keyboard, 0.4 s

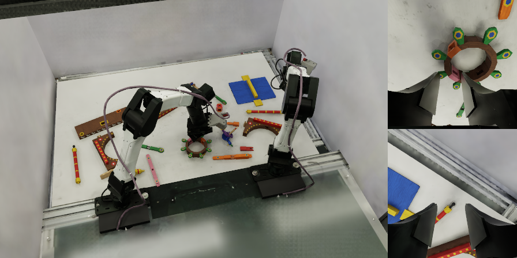R 444 1035 1028, 45 77 46, 71 0 -70, 49. L 5 1095 838, 24 97 -3, -5 -2 -100, 37. Camera 1148, 0 78 62, 100 0 0

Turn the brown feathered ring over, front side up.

L> d2 f9 x1
